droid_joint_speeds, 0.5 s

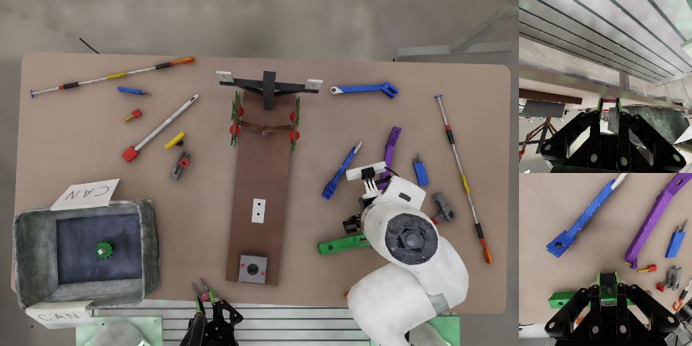R joints 9 -11 19 -151 -4 138 14, 373 -246 25, 1 -12 -99, 31 -94 11, 30. L joints -70 -12 -13 -158 44 117 38, 176 141 19, 60 36 -71, -51 86 1, 31. Camera 455 -8 852, 2 2 -100, -1 -100 -2

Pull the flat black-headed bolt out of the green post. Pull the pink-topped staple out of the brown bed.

[0.00, 0.00, 0.00, 0.00, 0.00, 0.00, 0.00, 1.00, 0.01, 0.00, -0.01, 0.00, 0.00, 0.00, 0.01, 1.00]
